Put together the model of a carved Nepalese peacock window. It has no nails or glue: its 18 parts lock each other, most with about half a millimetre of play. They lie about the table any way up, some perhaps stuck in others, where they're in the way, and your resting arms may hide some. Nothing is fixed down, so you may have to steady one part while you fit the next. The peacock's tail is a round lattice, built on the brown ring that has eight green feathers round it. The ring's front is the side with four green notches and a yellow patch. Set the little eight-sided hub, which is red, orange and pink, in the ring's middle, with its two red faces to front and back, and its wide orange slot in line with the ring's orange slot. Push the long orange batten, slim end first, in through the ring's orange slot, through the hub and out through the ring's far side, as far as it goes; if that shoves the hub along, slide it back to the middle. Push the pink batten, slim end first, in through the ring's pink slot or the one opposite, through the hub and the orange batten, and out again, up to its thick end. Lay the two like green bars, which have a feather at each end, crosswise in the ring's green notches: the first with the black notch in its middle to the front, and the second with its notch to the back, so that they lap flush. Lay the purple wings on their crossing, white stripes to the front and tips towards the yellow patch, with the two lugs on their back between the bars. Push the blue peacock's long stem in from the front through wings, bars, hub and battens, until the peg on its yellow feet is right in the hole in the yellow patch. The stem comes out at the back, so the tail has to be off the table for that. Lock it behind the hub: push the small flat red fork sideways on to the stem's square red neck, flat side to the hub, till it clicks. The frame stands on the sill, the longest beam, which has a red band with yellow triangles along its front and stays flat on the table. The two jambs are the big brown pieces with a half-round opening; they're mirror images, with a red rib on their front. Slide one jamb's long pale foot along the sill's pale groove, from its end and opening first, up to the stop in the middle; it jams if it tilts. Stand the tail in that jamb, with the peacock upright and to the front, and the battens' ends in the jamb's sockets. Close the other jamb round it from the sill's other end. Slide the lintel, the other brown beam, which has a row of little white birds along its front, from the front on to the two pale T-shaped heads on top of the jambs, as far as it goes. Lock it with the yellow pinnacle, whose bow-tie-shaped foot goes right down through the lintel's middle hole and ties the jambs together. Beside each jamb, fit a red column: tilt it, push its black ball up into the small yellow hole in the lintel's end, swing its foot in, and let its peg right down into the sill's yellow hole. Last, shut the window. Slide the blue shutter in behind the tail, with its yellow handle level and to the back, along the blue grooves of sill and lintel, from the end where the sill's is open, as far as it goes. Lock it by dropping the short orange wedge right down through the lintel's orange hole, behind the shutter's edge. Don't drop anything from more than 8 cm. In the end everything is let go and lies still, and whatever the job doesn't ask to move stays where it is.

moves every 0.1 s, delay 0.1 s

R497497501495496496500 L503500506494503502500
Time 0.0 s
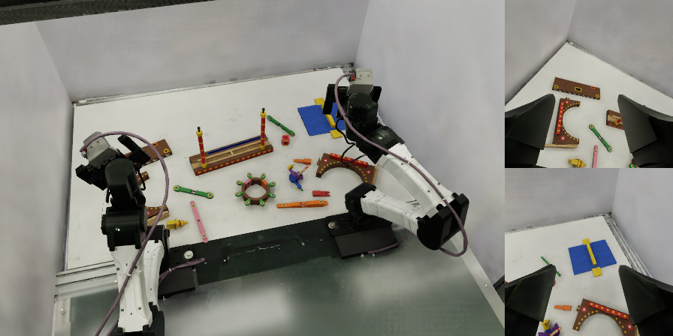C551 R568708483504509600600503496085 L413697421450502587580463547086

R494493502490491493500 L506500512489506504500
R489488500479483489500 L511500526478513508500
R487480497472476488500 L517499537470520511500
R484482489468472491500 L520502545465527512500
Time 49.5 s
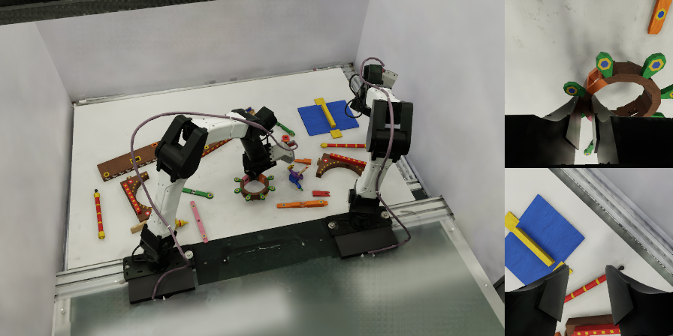C551 R596756516526571565584516449049 L501772459532595501511497401012

R413477514525458515500 L498459517493458461490
R411471504526457515500 L501458516492461458490
R411466496527455514500 L503453516493463455490
R413463484528454513483 L500445514493466452490
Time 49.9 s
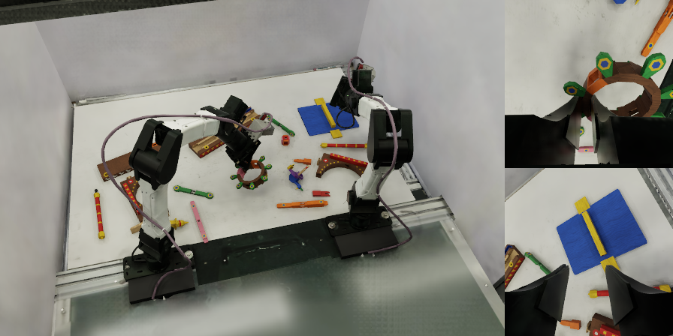C551 R572750520489556582592536488049 L496763462555583514549481415012

R415462475528454512483 L497438512494468450490
R419462463528453510486 L491431505494472447490
R422462454529453509500 L486426499494476445490
R428465444529452508500 L480425486494482446490
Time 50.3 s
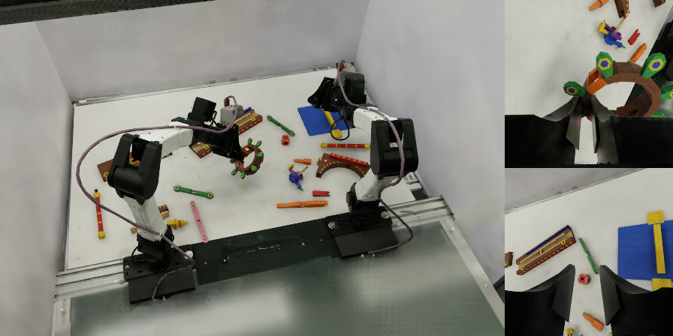C551 R546737512445528579580544540032 L489750464577554534563446444012

R433467437530452507500 L476424476495488447490
R440472429530453505500 L477432467497495454490
R445475423530453504500 L480441462498501461490
R450479417531454504500 L486454465501505472490
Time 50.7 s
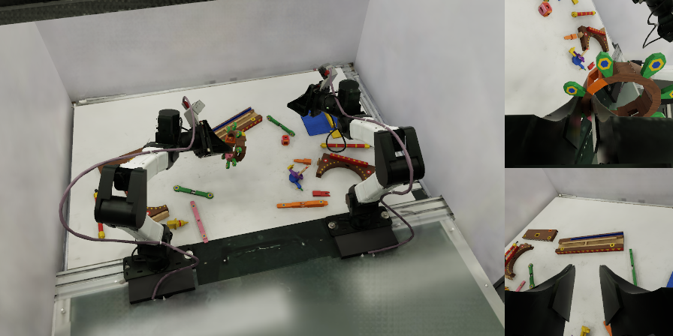C551 R527728495415506552551533580032 L481734457586521546541418460012

R454482415531454504500 L490466468502506480490
R456487416530456504500 L495478477504506488490
R456489418529458504500 L497486484504505493490
R451490431525465505500 L498492491505503496490
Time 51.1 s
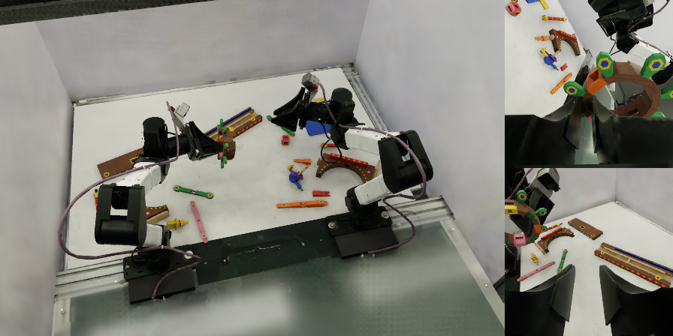C551 R513721474401493515514511598032 L479727451590509543527412461012

R447492444520472505500 L497496494505502498490
R448496466512483503500 L497498495505501498490
R452493483508492503500 L497499496505501499490
R463492497506500503500 L497499497505500499490
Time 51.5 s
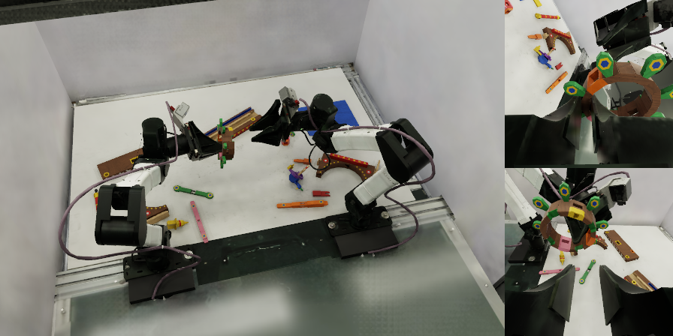C551 R495717454403488479479493598032 L479727450591506541524411461012

R470497504503504502500 L498496498505500500490
R481502508501505500500 L499496499504500500490
R489505509500505499500 L500498500
R494506508500504499500
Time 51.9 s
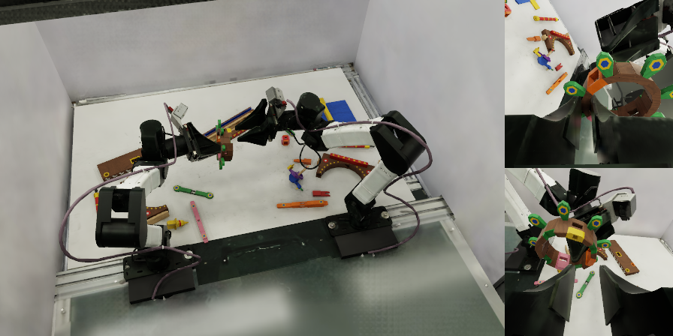C551 R489714453403486479480489597032 L478725449591504541523413457012

R496507507499503498500 L500502501
R496508505 L500502501
R497508505 L500502501
R497508504 L500502501
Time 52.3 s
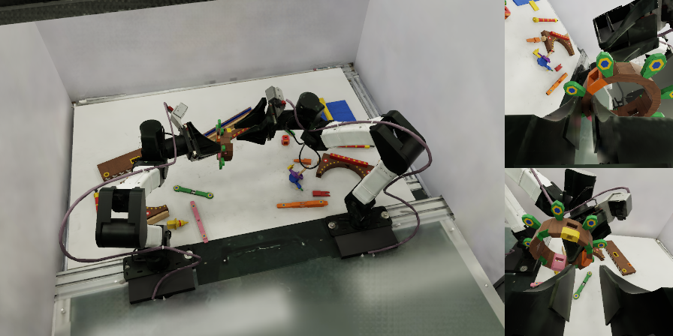C551 R488714454403486481482488598032 L478725449591504541523413456012

R498506503 L500502501
R499503501 L500502501
L500502501
L500502501
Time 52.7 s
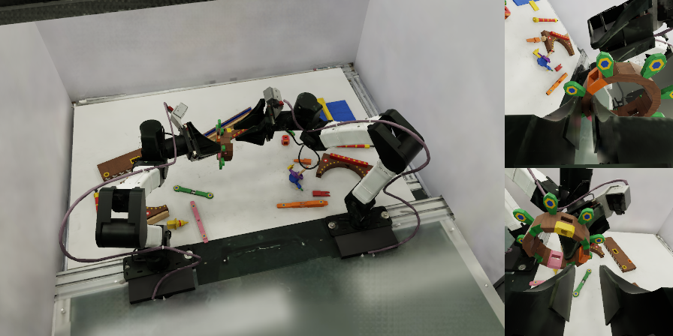C551 R487716455402488482483490598032 L478725449591504541523413456012

L500502501
L500502501
hold
hold
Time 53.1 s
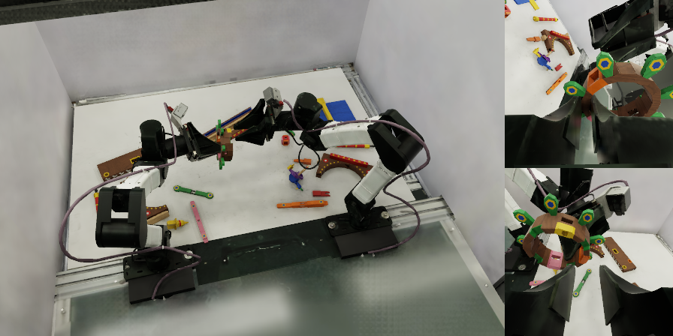C551 R487716455402488482483490598032 L478725449591504541523413457012

hold
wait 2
R494497498
R489496497500500501500
R488496497
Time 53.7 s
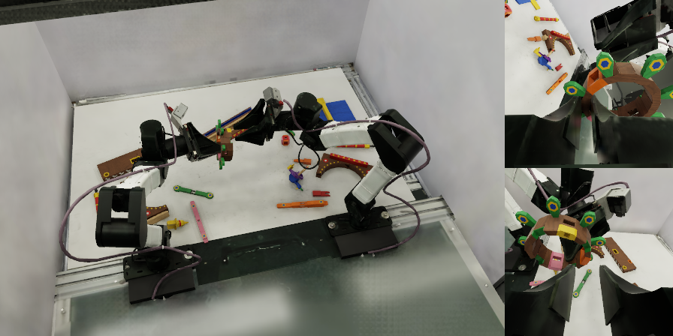C551 R487715454403487481483490598032 L478726449591505541524412458012

R488500500
R490501502
R489501502
R492501502
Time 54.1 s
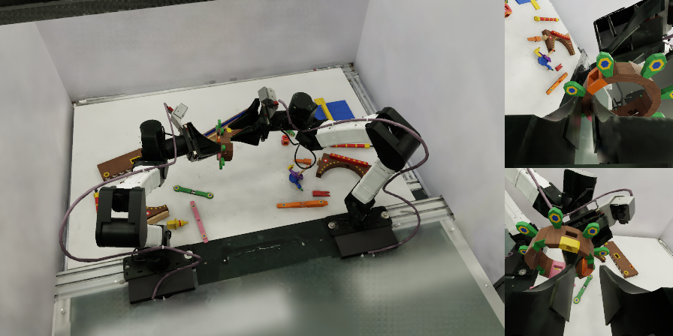C551 R483714453403487480482489598032 L478726449591505541524412458012

R492502502
R492502503
R491502502
R493503502
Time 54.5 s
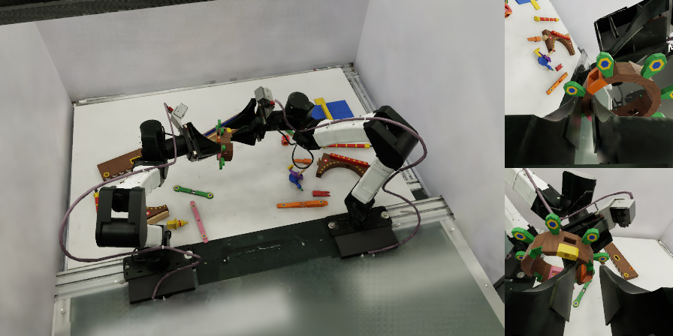C551 R480714453403486481482489598032 L478726449591505541524412458012

R496503502500501500468
R498503503500501500468
R499502502500501500479
R499502501500500500488
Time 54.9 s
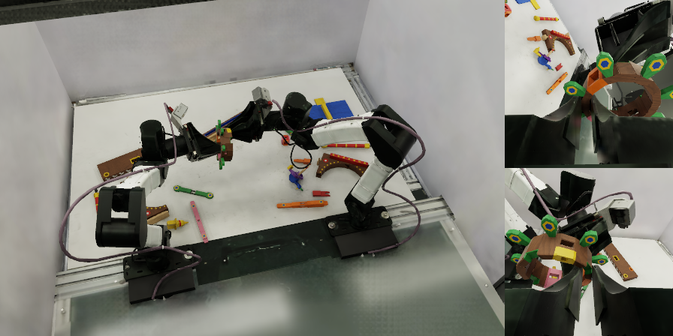C551 R480714453403486481483489598012 L478726449591505541524412458012

R499502501500500500488
R499502501499500500488
R499502501
R499502501
R500502501
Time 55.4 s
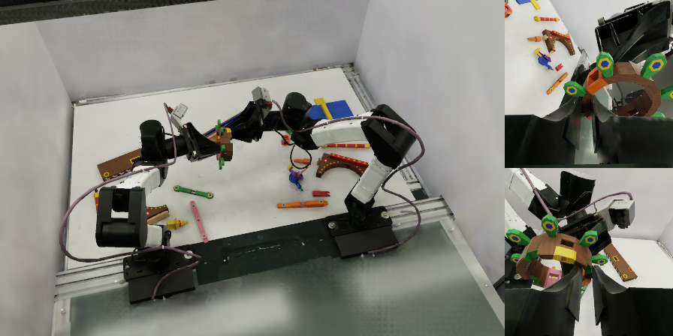C551 R479714453403486481483489598012 L478726449591505541524412458012

hold
hold
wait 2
L500499500501500500514
L500499500501500500513
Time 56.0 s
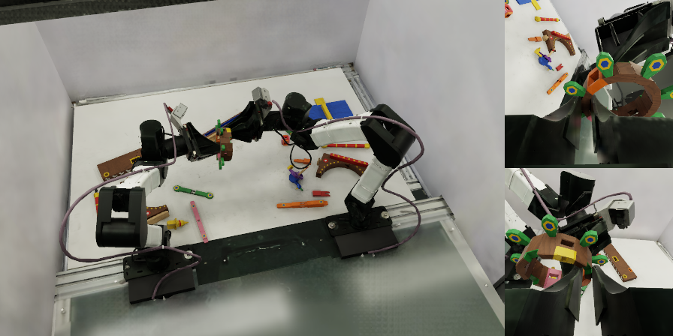C551 R479714453403486481483488598012 L478726449591505542524412458012

L500499500501500500512
R501499499
R501496498
R501497498
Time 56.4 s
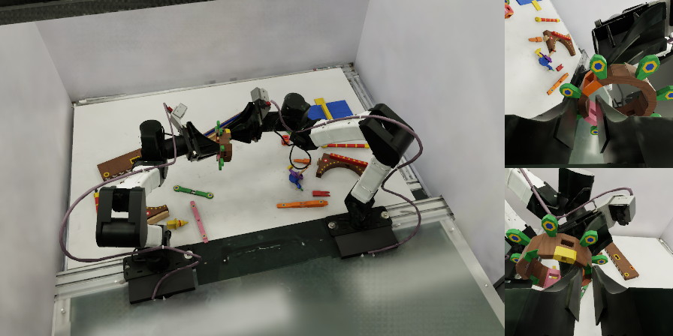C551 R479715454403487482483491598012 L478726450591505542524412458024

R501497498
R501497499 L493499497
R501497499 L486499494
R501497499 L488499493
R501497499 L486500490499501500500
R501496499 L488504487497503501500
R501497499 L487505486496503501500
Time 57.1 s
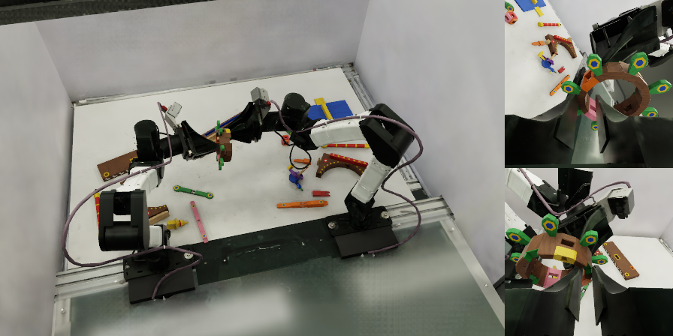C551 R479715453403487482483491598012 L474724450590503544525414456024

R501497500 L488506487496503500500
R501498500 L490506488495503500500
L494505490495503500500
L494506489495503500500
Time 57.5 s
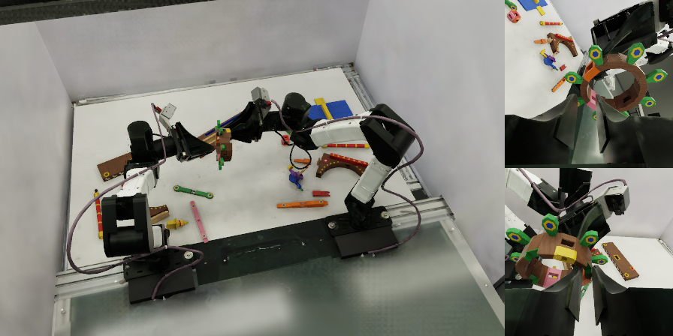C551 R479715453403487482483490598012 L471724448590504544526414455024

L494504489496503499500
L491503490496502499500
L493503491496502499500
L496504492495502499500
